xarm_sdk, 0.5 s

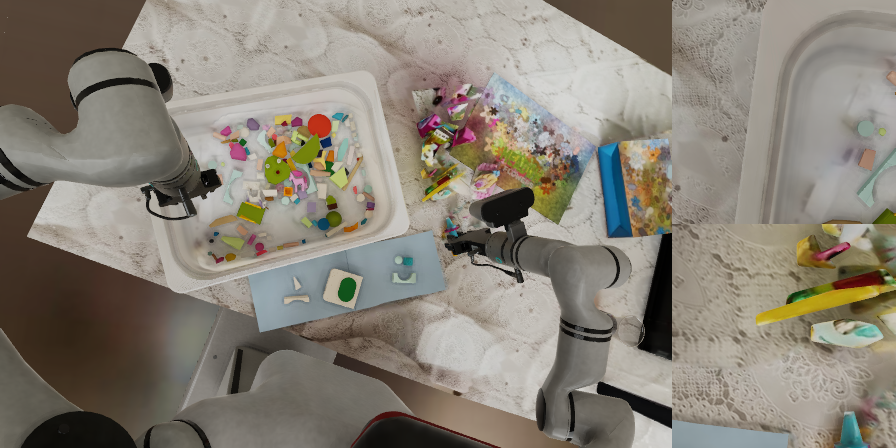R 359 -201 16, 10 10 -99, 68 -73 0, 15. L 226 290 133, -7 -4 -100, 70 -71 -2, 20. Camera 195 177 760, 12 -17 -98, 37 -91 20
right.set_servo_cartesian([358.9, -201.1, 15.9, -179.8, -7.9, 42.9])
right.set_gripper_position(196)
left.set_servo_cartesian([225.8, 289.9, 133.5, -178.8, 4.3, 44.4])
left.set_gripper_position(270)

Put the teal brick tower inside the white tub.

right.set_servo_cartesian([352.8, -184.3, 57.3, -180.0, -7.8, 45.4])
right.set_gripper_position(108)
left.set_servo_cartesian([226.0, 289.8, 133.6, -178.9, 4.2, 44.4])
left.set_gripper_position(262)
